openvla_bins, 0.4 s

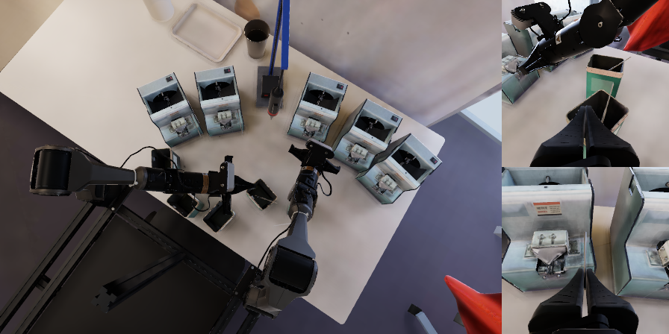R 221 -71 920, 37 -66 65, 90 43 -7, 2. L 0 56 825, 90 8 43, -2 99 -16, 0. Camera 989, 1 -17 -98

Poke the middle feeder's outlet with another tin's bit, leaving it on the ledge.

128 128 127 129 128 128 39 128 128 128 128 128 128 0
